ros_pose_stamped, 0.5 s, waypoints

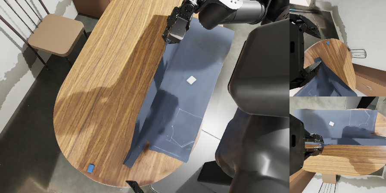R 375 -300 327, 23 -1 -97, 96 17 23, 9. L 263 323 186, 77 -25 -59, -30 -95 1, 95. Camera 187 222 986, 20 -33 -92, -86 -51 0
right_pose: {position: {x: 0.3747, y: -0.3004, z: 0.3268}, orientation: {x: 0.639, y: 0.760, z: 0.072, w: 0.092}}
right_gripper: {position: 0.0092}
left_pose: {position: {x: 0.2634, y: 0.3231, z: 0.1859}, orientation: {x: 0.881, y: -0.134, z: 0.447, w: 0.073}}
left_gripper: {position: 0.0946}

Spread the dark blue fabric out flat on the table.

right_pose: {position: {x: 0.5122, y: -0.2733, z: 0.2869}, orientation: {x: 0.635, y: 0.753, z: 0.136, w: 0.108}}
right_gripper: {position: 0.0000}
